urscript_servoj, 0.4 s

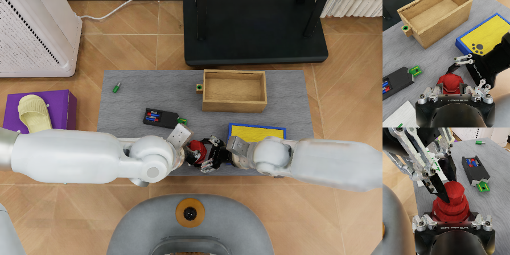R joints 16 41 -97 108 64 -7 -2, 388 -19 298, 23 67 -71, 95 -32 0, 78. L joints -23 -54 83 -122 -119 25 -48, 387 -13 368, 34 -32 -88, -67 -74 0, 36. Camera 155 -4 1198, 34 0 -94, -1 -100 0
servoj([0.2713, 0.7114, -1.6860, 1.8812, 1.1133, -0.1137, -0.0295]) # right
rq_move(59) # right
servoj([-0.3971, -0.9360, 1.4519, -2.1207, -2.0716, 0.4323, -0.8427]) # left
rq_move(165) # left

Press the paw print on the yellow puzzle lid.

servoj([0.2701, 0.7111, -1.6865, 1.8804, 1.1114, -0.1120, -0.0305]) # right
rq_move(18) # right
servoj([-0.3943, -0.9433, 1.4534, -2.1290, -2.0804, 0.4140, -0.8701]) # left
rq_move(129) # left
